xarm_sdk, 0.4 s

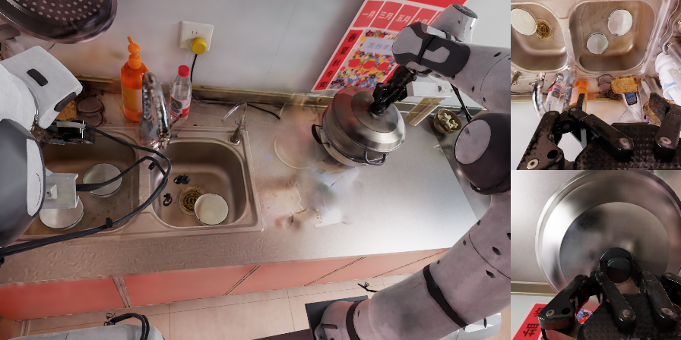R 616 -504 394, 0 0 -100, -9 100 0, 38. L 347 362 543, 45 0 -89, 0 100 0, 88. Camera 2 203 1051, 47 -31 -83, -15 -95 27
right.set_servo_cartesian([615.5, -503.8, 393.9, -180.0, 0.0, -175.0])
right.set_gripper_position(370)
left.set_servo_cartesian([347.4, 362.1, 543.2, 179.8, 26.8, 179.7])
left.set_gripper_position(850)

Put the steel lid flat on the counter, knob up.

right.set_servo_cartesian([579.1, -530.8, 437.6, -179.7, -0.1, -174.6])
right.set_gripper_position(0)
